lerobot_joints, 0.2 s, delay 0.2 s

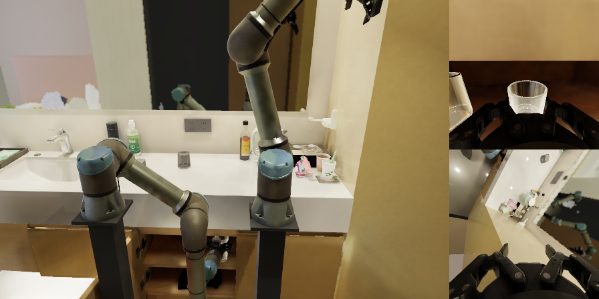R joints -10 -106 58 -42 -45 -40, 276 -603 1254, 70 -11 -71, 63 55 54, 88. L joints 6 39 50 -236 -19 148, 440 -102 118, 97 -17 -17, -17 -99 0, 71. Camera -884 -186 1156, 94 5 -35, 5 -100 0
{"right_j1.pos": -9.7, "right_j2.pos": -106.4, "right_j3.pos": 58.2, "right_j4.pos": -42.5, "right_j5.pos": -45.3, "right_j6.pos": -39.6, "right_grip.pos": 100, "left_j1.pos": 6.4, "left_j2.pos": 39.1, "left_j3.pos": 49.9, "left_j4.pos": -235.8, "left_j5.pos": -19.3, "left_j6.pos": 148.5, "left_grip.pos": 82}

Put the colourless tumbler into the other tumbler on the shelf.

{"right_j1.pos": -9.7, "right_j2.pos": -106.4, "right_j3.pos": 58.2, "right_j4.pos": -42.5, "right_j5.pos": -45.3, "right_j6.pos": -39.6, "right_grip.pos": 100, "left_j1.pos": 6.4, "left_j2.pos": 42.6, "left_j3.pos": 44.1, "left_j4.pos": -233.6, "left_j5.pos": -19.4, "left_j6.pos": 148.6, "left_grip.pos": 61}
